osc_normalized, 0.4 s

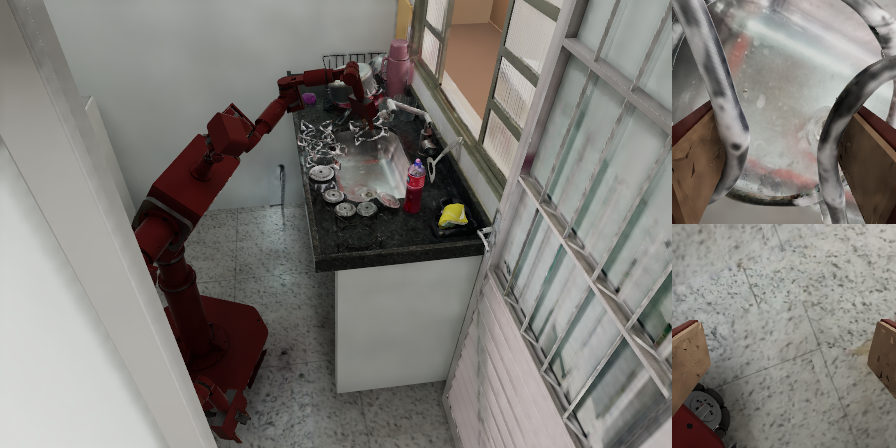R 418 -406 -459, 31 1 -95, 2 -100 0, 74. L 587 805 72, 26 10 -96, 72 -68 12, 41. Base. Head 45 46. Camera 918 -1046 1161, -19 72 -67, 97 25 0

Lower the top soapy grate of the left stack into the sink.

[0.000, 0.000, 0.000, 0.000, 0.000, 0.000, -1.00, 0.049, -0.097, -0.576, 0.030, 0.013, -0.062, 0.19, 0.000, 0.000, 0.001, 0.000, 0.000]
